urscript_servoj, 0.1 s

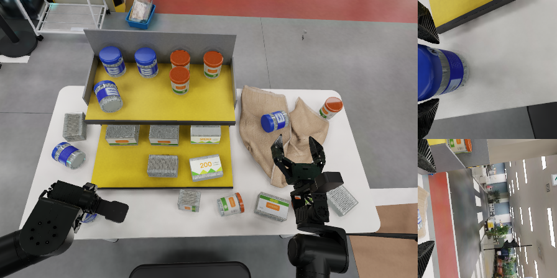R joints 18 -2 -13 -120 -16 8 9, 503 -311 210, 100 0 0, 0 -99 -15, 95. L joints -26 68 -63 -131 -52 49 -87, 303 336 39, 6 26 -96, -97 25 1, 80. Camera 149 -2 866, 44 -6 -89, -2 -100 6
servoj([0.3120, -0.0413, -0.2247, -2.0922, -0.2797, 0.1404, 0.1591]) # right
rq_move(0) # right
servoj([-0.4612, 1.1876, -1.1076, -2.2839, -0.9032, 0.8571, -1.5202]) # left
rq_move(41) # left

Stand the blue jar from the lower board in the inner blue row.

servoj([-0.4738, 1.1924, -1.1047, -2.3026, -0.9115, 0.8632, -1.5525]) # left
rq_move(27) # left
